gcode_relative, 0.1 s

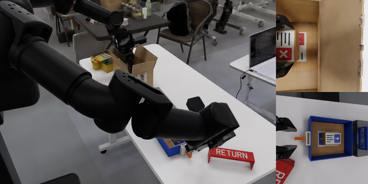R 490 -359 73, 2 43 -90, 100 -5 0, 33. L 522 312 56, 17 2 -99, 8 -100 0, 66. Camera 39 -869 761, 34 75 -56, 91 -42 0

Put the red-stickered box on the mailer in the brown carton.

T1 G91 G1 X0.0 Y0.0 Z0.0 A0.0 B0.0 C0.0 S32.2
T2 G91 G1 X-0.4 Y-0.4 Z-6.7 A0.0 B0.0 C0.0 S48.1
